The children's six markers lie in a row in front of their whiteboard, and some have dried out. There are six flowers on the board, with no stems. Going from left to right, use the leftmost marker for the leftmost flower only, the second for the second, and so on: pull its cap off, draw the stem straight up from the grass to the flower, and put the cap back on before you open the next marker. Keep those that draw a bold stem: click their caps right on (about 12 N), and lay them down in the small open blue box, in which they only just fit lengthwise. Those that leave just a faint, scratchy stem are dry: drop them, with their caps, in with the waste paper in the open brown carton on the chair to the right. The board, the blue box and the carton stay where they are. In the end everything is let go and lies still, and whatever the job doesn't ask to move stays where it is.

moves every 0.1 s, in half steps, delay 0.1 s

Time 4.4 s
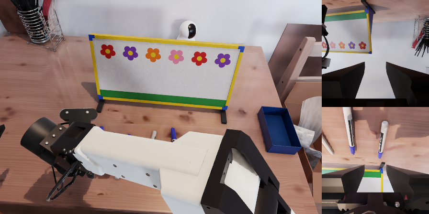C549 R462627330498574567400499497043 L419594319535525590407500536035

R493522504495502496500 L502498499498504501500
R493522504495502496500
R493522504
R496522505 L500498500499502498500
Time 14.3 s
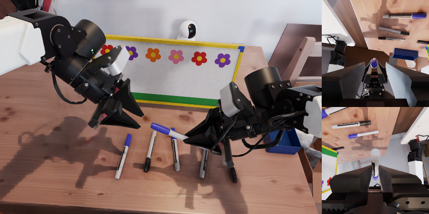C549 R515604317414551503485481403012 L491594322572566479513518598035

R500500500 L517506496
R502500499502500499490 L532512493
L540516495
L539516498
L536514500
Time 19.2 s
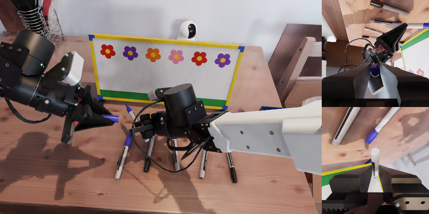C549 R485625343433559545427455449012 L477594322578562507485509598015

R454514547494526502490 L486496497502492496490
R447522547491528501490 L483494499502492496490
R466516535494522502490 L488496501502494496490
R473512532497520502490 L490496499
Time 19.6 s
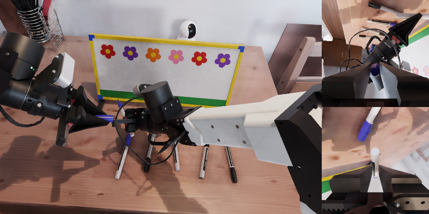C549 R477628349438561550421452461012 L474594322578561512480507598015

R473508532497520502490 L492496498501496497490
R473508528496518501490 L492496496
R479508523497514499490 L493496497501498497490
R486508522500512500490 L494498499501498497490
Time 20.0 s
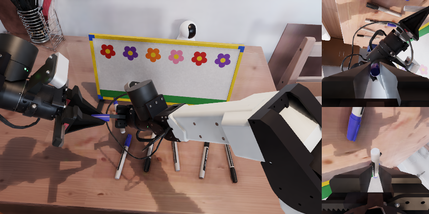C549 R471630353443562553418451470012 L472593322578561514477506597015

R488506518500512500490 L496498498
R488504518500510500490 L498496497501498497490
R489502517500510500490 L498496497
R489504517500510500490 L498496497
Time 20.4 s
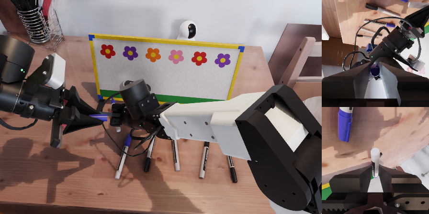C549 R469632356445563555417451474012 L471593322578560516476506597015

R489504517500510500490 L496498498501498497490
R493502512501508502490
R499502510501506502490
R501500509
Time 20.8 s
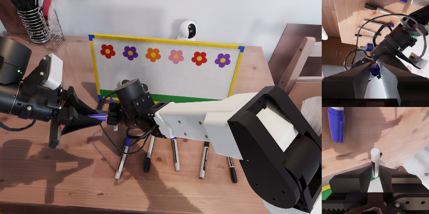C549 R467633357447564556416450477012 L471593322578560517475506597015

R501500509
R501498509
R501498509
R500496507
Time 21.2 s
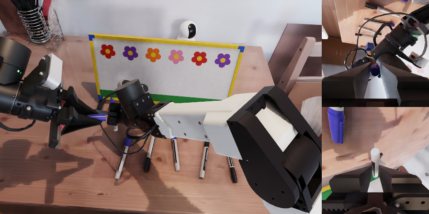C549 R467633357447564556416450478012 L471593322579559517475506597015

R499496506
R499498503
hold
hold
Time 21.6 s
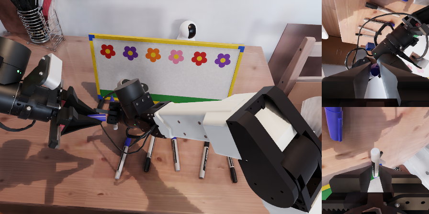C549 R467632358448563557416450478012 L471593322579559517475506597015

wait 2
R502510513
R503520527
R503520527
R501510519
